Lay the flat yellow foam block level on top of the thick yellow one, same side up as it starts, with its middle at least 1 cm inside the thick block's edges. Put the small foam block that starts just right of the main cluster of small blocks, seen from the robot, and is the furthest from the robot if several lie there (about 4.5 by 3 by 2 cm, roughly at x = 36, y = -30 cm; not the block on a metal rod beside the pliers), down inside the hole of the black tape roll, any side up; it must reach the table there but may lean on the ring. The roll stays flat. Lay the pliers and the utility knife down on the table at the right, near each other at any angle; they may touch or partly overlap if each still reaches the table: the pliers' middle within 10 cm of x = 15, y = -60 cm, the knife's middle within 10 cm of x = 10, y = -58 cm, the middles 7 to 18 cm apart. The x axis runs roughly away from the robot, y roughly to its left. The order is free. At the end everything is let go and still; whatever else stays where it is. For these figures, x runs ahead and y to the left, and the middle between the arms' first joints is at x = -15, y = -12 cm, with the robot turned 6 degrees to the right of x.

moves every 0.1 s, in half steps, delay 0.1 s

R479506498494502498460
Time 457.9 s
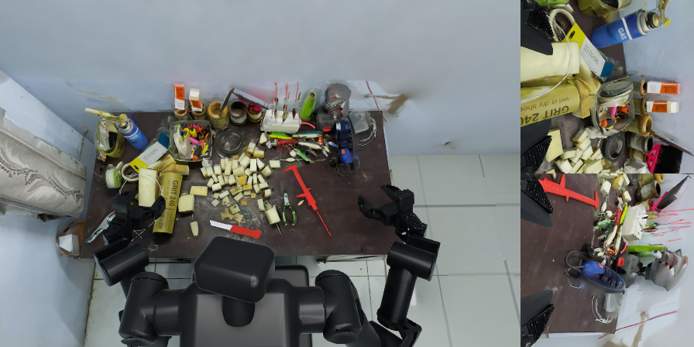C572 R600780325470558576593500537082e589757204 L402780325516558579598502479083e418771207

R460514495487504497460
R418522491478504495464
R396530490471508491476
R371530488467506490492
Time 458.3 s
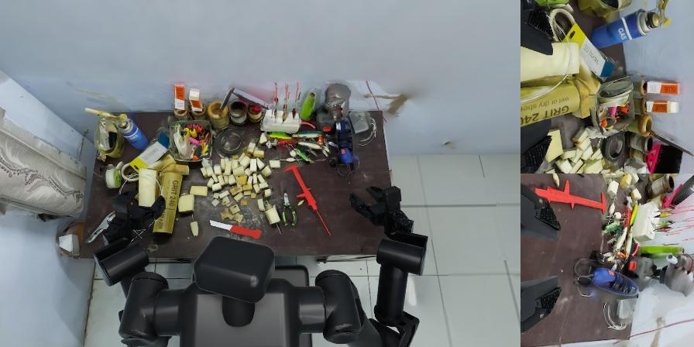C572 R588786323477571567595503530044e590757208 L402780325516558579598502479083e418771207

R368524485475500492500
R420514495480502493500
R419524487469514490500e590430595
R385532478456518487500e613394627
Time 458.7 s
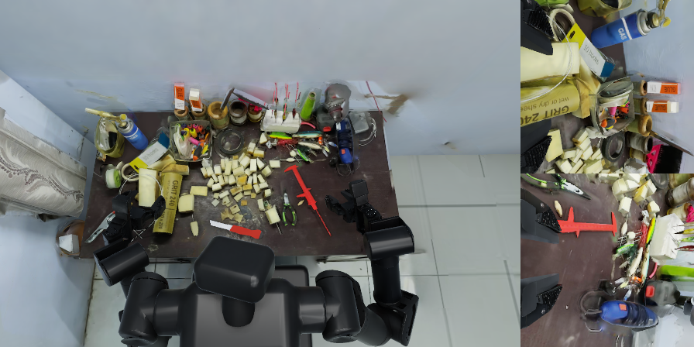C572 R571790323480578559595502530043e596755220 L402780325516558579598502479083e418771207

R349540464442522485500e603386669
R338556444427532480500e568404704
R350574423414540474500e520436714
R370592406405542467500e494440723
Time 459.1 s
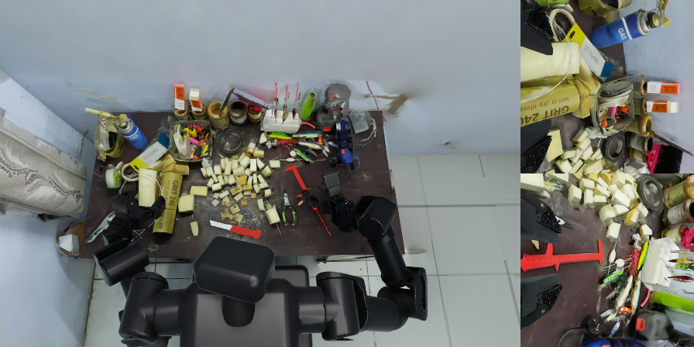C572 R543790328475580554595508531043e603748237 L402780325516558579598502479083e418771207

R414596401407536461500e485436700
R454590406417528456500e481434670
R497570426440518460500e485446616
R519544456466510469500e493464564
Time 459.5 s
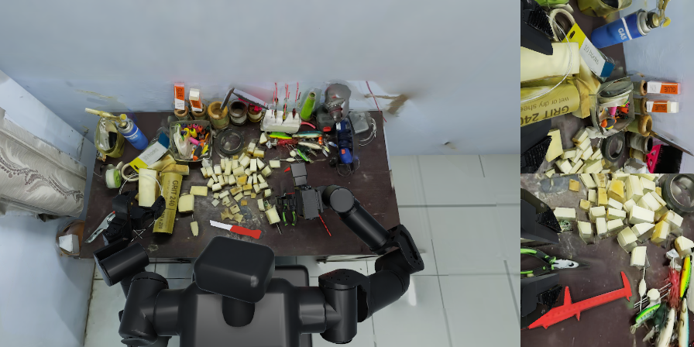C572 R529800317492598521599505514043e601743258 L402780325516558579598502479083e418771207

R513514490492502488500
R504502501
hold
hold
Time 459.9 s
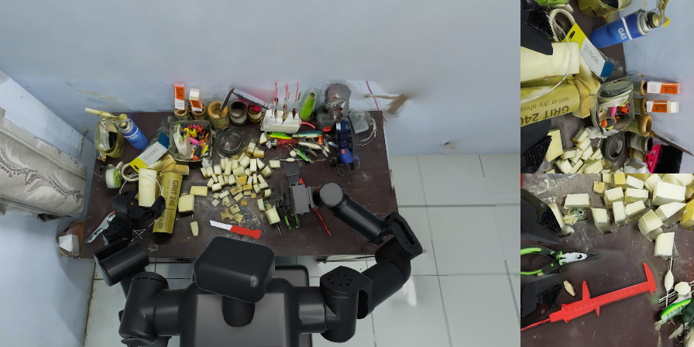C572 R530802316497598517599500513043e601740264 L402780325516558579598502479083e418771207

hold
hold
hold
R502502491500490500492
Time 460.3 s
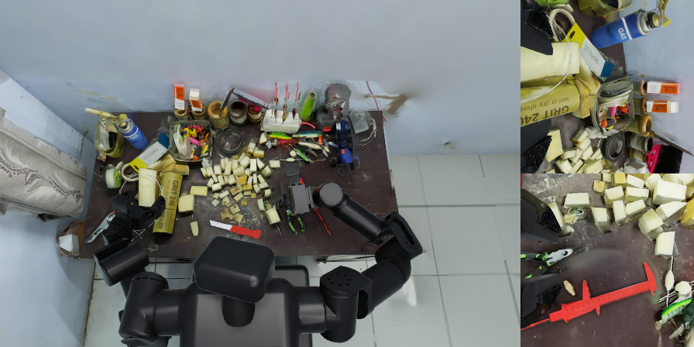C572 R530802316498598517599500513043e601739264 L402780325516558579598502479083e418771207

R501502483500482500492
R502506476500470500494
R503508471500462500500e521460510
R505514475501466498500e518460513
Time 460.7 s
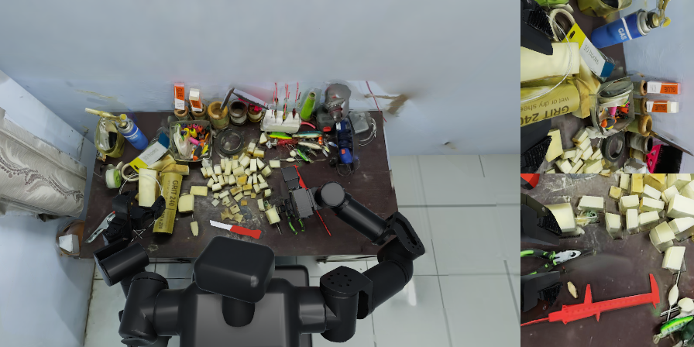C572 R531804311493599516595501532036e602737264 L402780325516558579598502479083e418771207

R506516481501470498500
R497532485500482500500
R498544499
R494546498
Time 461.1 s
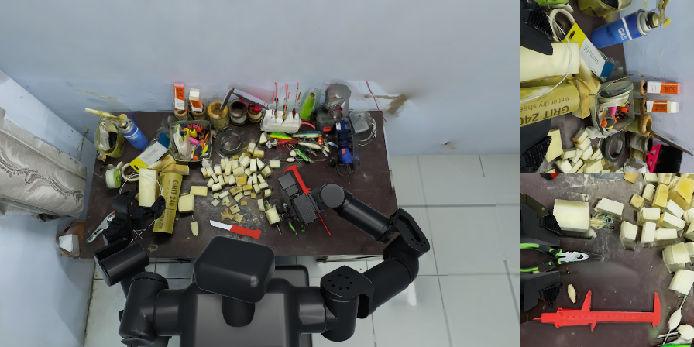C572 R532810309493598517590499544036e604735265 L402780325516558579598502479083e418771207

R494542500
R497526500
R497512497
R496504499500500500464e500494506
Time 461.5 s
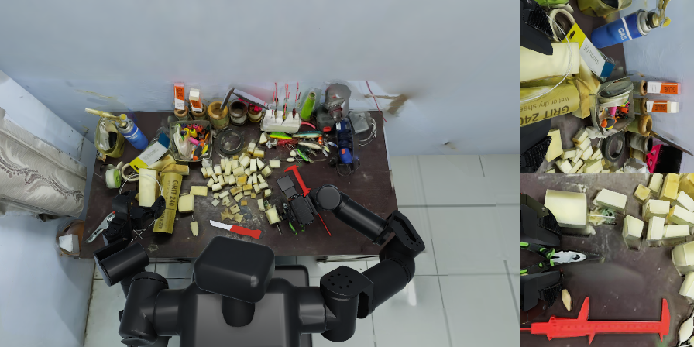C572 R531815310493598516590500544032e602737265 L402780325516558579598502479083e418771207

R496502499500500500464e500492506
R498500499500500500473
R497502497499500502477
R497500497499500502477
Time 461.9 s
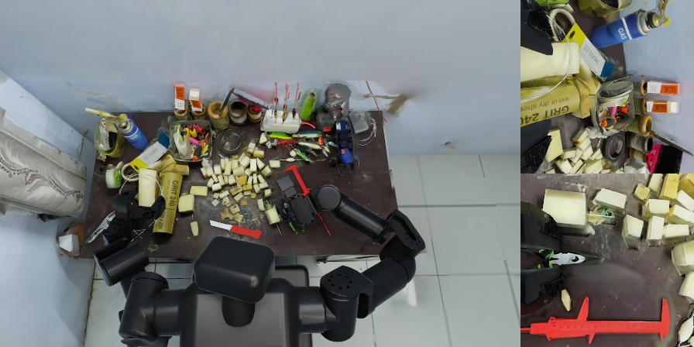C572 R531815310493598516590500544025e603736265 L402780325516558579598502479083e418771207

R497500497500500500477
R500484500
R503466500
R525456511
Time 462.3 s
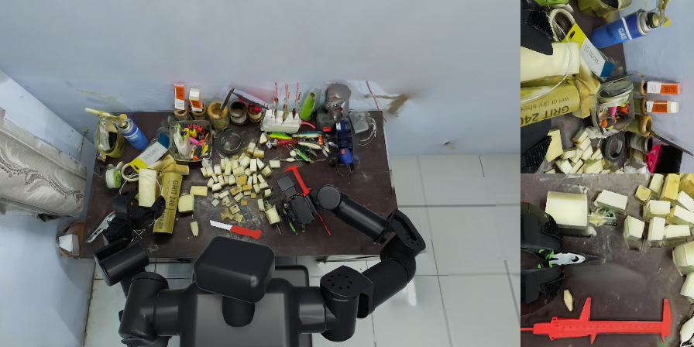C572 R532812309493599515590500544025e604735265 L402780325516558579598502479083e418771207

R546454520
R544464522
R533476517
R515488507
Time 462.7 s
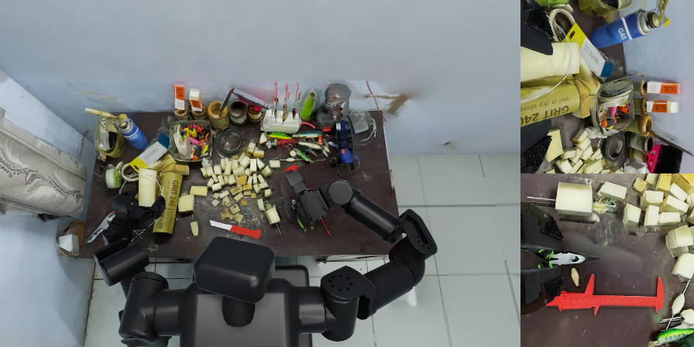C572 R540806311493599515590500544025e607730264 L402780325516558579598502479083e418771207

R505494507
R496498502
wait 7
R519500506500496500490
R536500510500494500490
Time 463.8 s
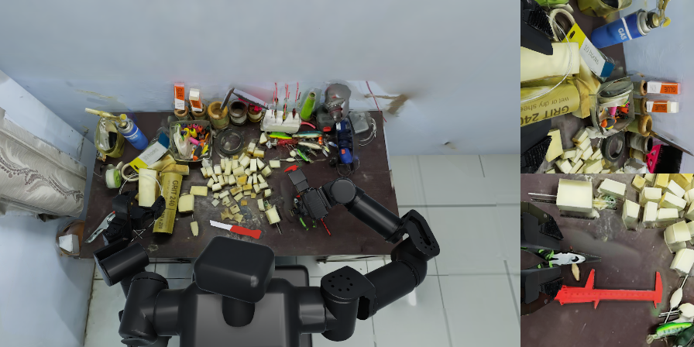C572 R541805312491598515589501546025e609728263 L402780325516558579598502479083e418771207

R574498524501494498490
R593498529500490500490
R614498536500488497490
R619498536500488497490
